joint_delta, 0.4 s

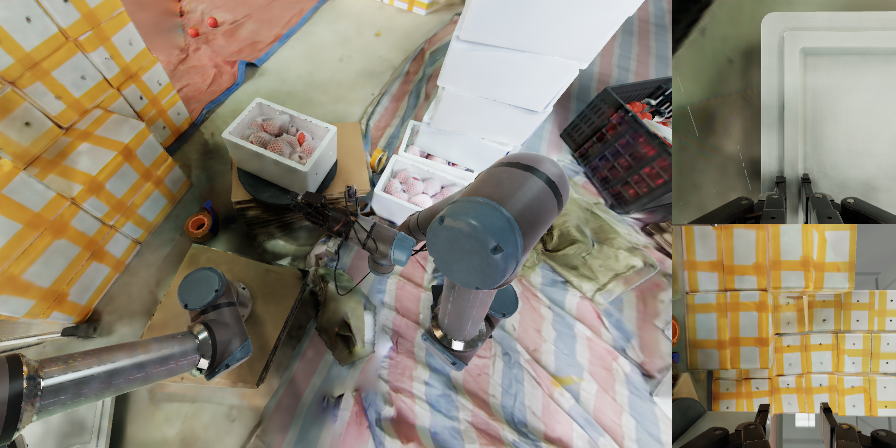R joints 134 -72 143 -252 -70 91, 211 143 441, 44 90 -1, 1 0 100, 42. L joints 209 -53 102 -139 -90 -164, -410 842 85, 0 0 -100, 97 22 0, 15. Camera -181 33 1061, 47 0 -88, 2 -100 1

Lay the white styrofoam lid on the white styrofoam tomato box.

R500500500500500500499 L503439494567500514485
